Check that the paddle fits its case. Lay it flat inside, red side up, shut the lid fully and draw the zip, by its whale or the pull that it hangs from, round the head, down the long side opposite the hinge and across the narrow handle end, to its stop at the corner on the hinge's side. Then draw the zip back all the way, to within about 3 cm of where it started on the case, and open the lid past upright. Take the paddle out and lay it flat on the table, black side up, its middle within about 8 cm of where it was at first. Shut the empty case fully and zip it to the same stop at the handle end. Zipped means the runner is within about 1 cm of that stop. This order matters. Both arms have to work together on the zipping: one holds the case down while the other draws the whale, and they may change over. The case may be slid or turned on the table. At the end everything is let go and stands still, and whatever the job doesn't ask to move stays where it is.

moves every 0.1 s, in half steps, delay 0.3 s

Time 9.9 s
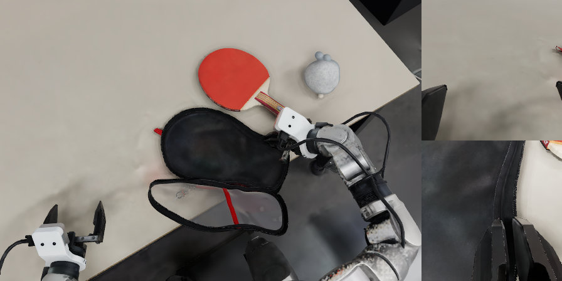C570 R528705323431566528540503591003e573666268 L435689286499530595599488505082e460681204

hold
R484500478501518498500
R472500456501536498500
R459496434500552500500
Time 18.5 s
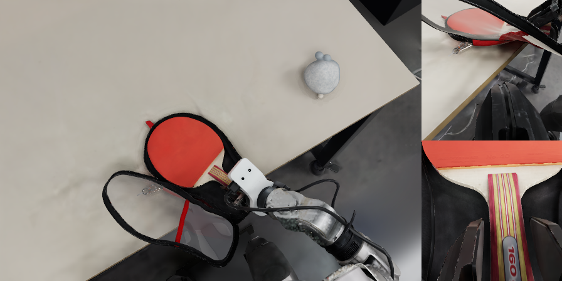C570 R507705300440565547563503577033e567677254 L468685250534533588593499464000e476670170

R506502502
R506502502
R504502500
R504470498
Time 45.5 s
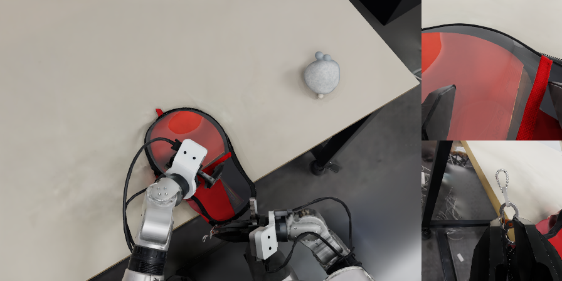C570 R501698273402520496488458590007e567679237 L498702314548555568583495445069e469672239

R547502535471516505493 L485530486485496505500
R544502538471518500493 L485530486485496505500
R544502543472520499493 L485530486485496505500
R544502547472522499493 L485530486488496504500
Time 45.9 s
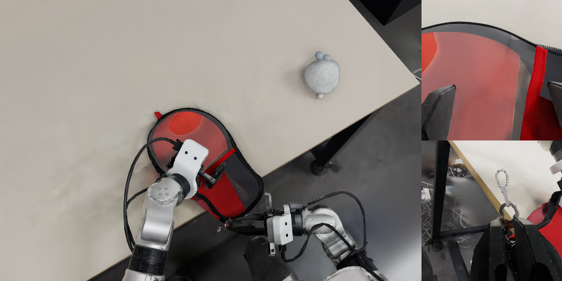C570 R507698277401514498494473596007e570677239 L498702314549555568583495444069e470672239

R536502552471522500493 L485530486488496504500
R530502557471522500493 L486530484488496504500
R522502555477520502493 L488530485486496503500
R517500551482518503493 L491528485486498503500
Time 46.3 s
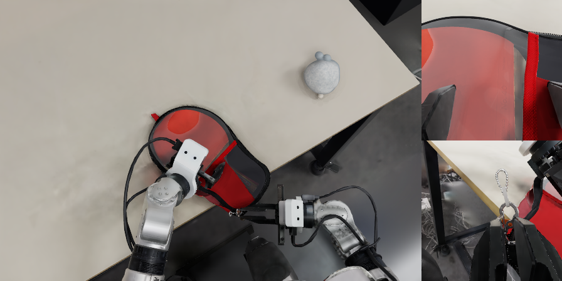C570 R513698283401514505504489599007e572676240 L498702314548556568583495445069e470672239

R513498535490514501493 L494528484486498503500
R512500522496508500493 L495528482486500503500
R511498512 L495528482486500503500
R512498510 L495528482486500503500
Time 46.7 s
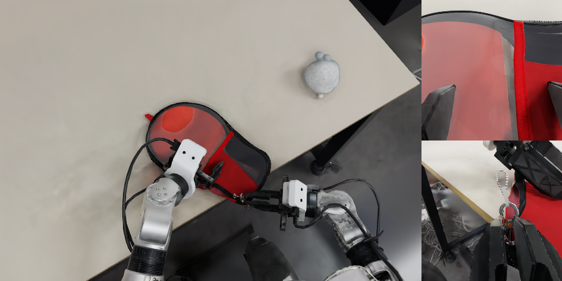C570 R515698289402514512512501599007e572675243 L497702315547556569584496446069e469672238

R512500510 L495530482486498503500
R513500509 L496528483486498503500
R510500506 L494528484486498503500
R506500502 L494530484486500503500
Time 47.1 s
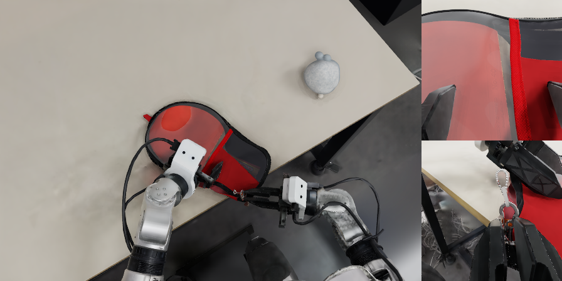C570 R515698291402514514515504599007e572676243 L497702315547556569584496446069e469672238

L494530484486500503500
L494530484486498503500
L494530484486498503500
L494528484486498503500
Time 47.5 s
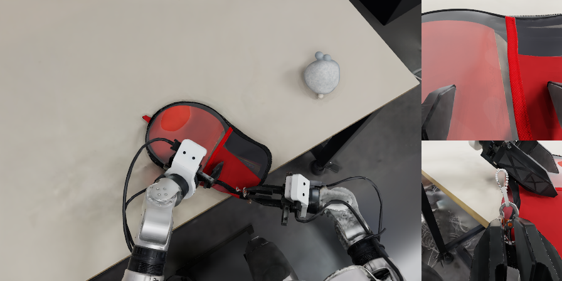C570 R516698292402514515516503599007e572675244 L497702315547556568584496446069e469672238

L494530484486498503500
L497504491486498503493
L498476496486498503493
R494500491504498498493 L507472481482504505488
R489502484508496495493 L519468470488510504491
R479504470518490490493 L530470460492518505488
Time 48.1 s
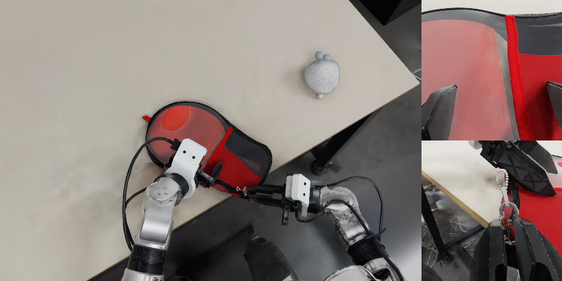C570 R516698292402514515516503599007e572675244 L497702314546558567584495446065e469672239

R469508456525484487493 L535472456494522506492
R461510446530480486493 L537470457497524505489
R456512443534478484493 L537470457497522505492
R454514442536478485493 L528474475501516503500
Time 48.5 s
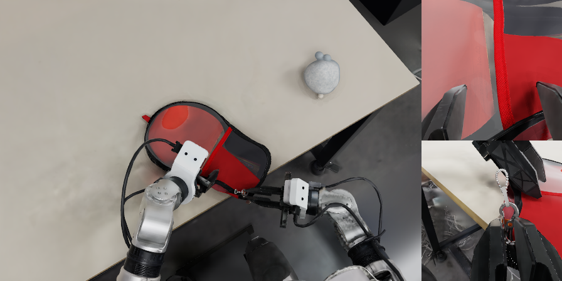C570 R514697290402515514514494599007e573675243 L497701308545568558582493444050e467671239

R453514444537478483493 L520478491503510499500
R454516446534478484493 L511480505506504499500
R456516450534478484493 L509480508507504500500
R463516457528482487493 L509494508507504500500
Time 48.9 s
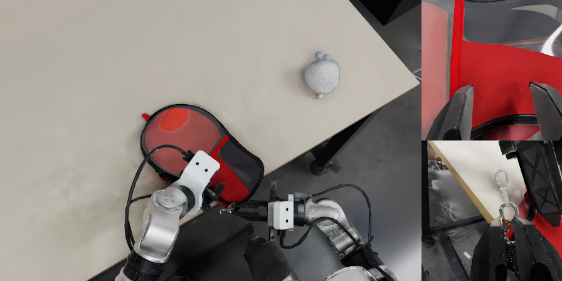C570 R507697283402519507501472596007e572676240 L501700300548572550577492437041e466671238

R469512466521486490493 L509508508508504498500
R481510478510492492493 L503518507506502499500
R488508485503496495493 L496522502
R490502489 L491530496
